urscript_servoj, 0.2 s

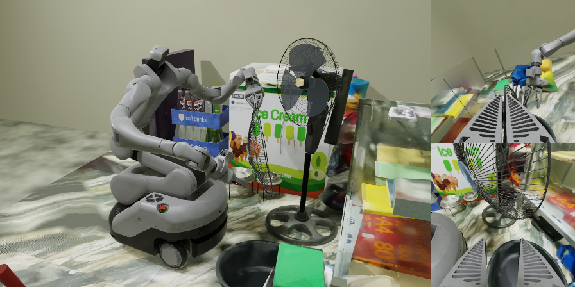R joints -12 -69 -50 -93 41 -11 58, 528 -157 547, 19 76 -62, 97 -24 0, 68. L joints 48 58 -21 -131 -44 35 -52, 489 98 845, 47 -83 -28, -86 -37 -35, 5. Base. Head 19 21. Camera 1184 -1579 1312, -45 82 -34, 88 48 0
servoj([-0.2099, -1.2109, -0.8714, -1.6157, 0.7134, -0.2004, 1.0184]) # right
rq_move(110) # right
servoj([0.8408, 1.0127, -0.3668, -2.2939, -0.7643, 0.6140, -0.9103]) # left
rq_move(245) # left
set_base([0.000, 0.000, 0.0000])
set_head([0.3258, 0.3587])

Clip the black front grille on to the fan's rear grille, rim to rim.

servoj([-0.2233, -1.2100, -0.8648, -1.6598, 0.7461, -0.2349, 0.9760]) # right
rq_move(107) # right
servoj([0.8340, 1.0228, -0.4010, -2.3006, -0.7897, 0.6607, -0.9063]) # left
rq_move(255) # left
